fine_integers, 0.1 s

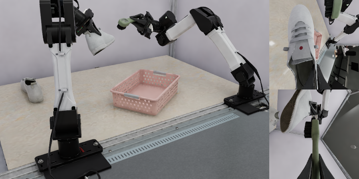R 449 -81 323, -3 95 31, -44 -29 85, 14. L 322 145 304, -7 -75 -66, -46 -56 69, 6. Camera -721 591 555, 79 -46 -40, -51 -86 0
44945,-8124,32258,-4147,16120,22383,1433,32197,14510,30401,22187,-5840,1692,586

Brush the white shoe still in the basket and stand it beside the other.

45748,-6311,31747,-2135,17483,22890,0,32110,14678,29862,23495,-7549,3778,0
